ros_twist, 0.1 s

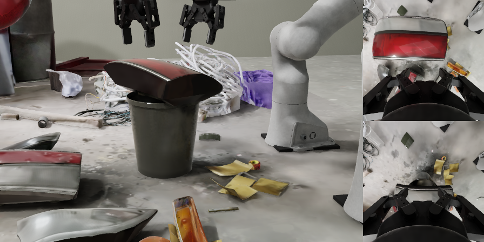R 322 -165 348, 19 12 -97, -55 83 0, 85. L 500 13 360, -9 -5 -99, -50 87 0, 85. Camera 569 1007 447, -16 -95 -27, -99 17 0

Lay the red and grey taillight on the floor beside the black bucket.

right_twist: {linear: {x: -0.007, y: 0.040, z: 0.001}, angular: {x: 0.00, y: -0.01, z: -0.10}}
right_gripper: {position: 0.085}
left_twist: {linear: {x: 0.071, y: -0.098, z: 0.005}, angular: {x: 0.00, y: -0.03, z: -0.11}}
left_gripper: {position: 0.085}
